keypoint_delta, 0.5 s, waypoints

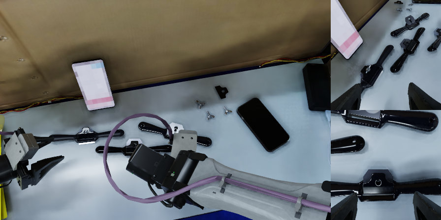R 40 680 150, 8 93 35, 99 -5 -9, 58. L -262 629 185, 74 44 51, 57 -1 -82, 49. Camera 739, 0 91 42, 100 0 0

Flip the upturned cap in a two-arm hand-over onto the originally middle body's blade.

R497486498489495506498500504 L500500500501501500500501500
